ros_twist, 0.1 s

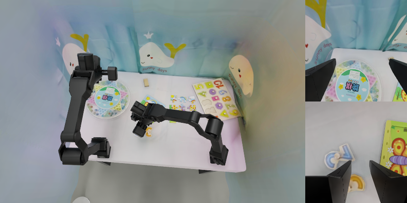R 170 108 52, 13 31 -94, 92 -40 0, 29. L 351 316 299, 78 3 -62, 2 -100 -1, 86. Camera -149 42 953, 46 1 -89, 5 -100 1

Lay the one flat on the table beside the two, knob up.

right_twist: {linear: {x: 0.222, y: -0.276, z: 0.033}, angular: {x: -0.01, y: 0.00, z: -0.74}}
right_gripper: {position: 0.028}
left_twist: {linear: {x: 0.000, y: 0.000, z: 0.000}, angular: {x: 0.00, y: 0.00, z: 0.00}}
left_gripper: {position: 0.086}
